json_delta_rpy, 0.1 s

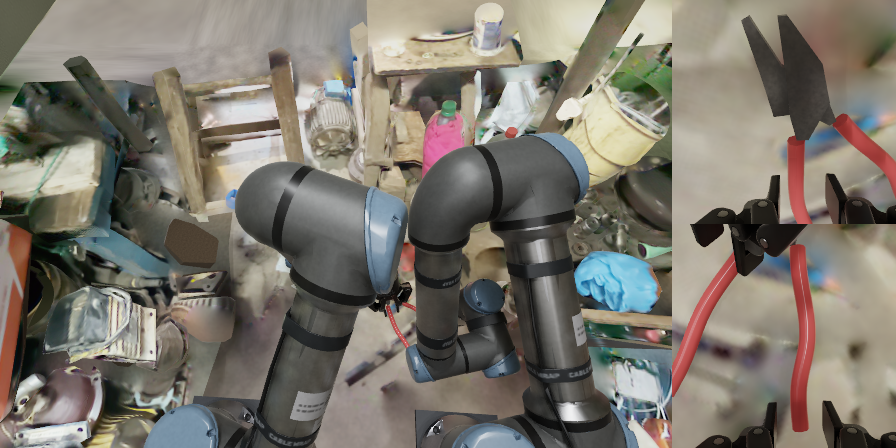R 319 -250 38, 6 13 -99, 84 -54 -2, 35. L 346 -122 41, -29 -20 -94, 31 -94 10, 35. Camera 42 -27 1102, 48 7 -87, 6 -100 -4

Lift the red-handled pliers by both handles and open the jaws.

{"right": {"position": {"x": 0.0, "y": 0.0, "z": -2.0}}, "left": {"position": {"x": 0.2, "y": -0.1, "z": -1.9}, "grip": 0.40}}
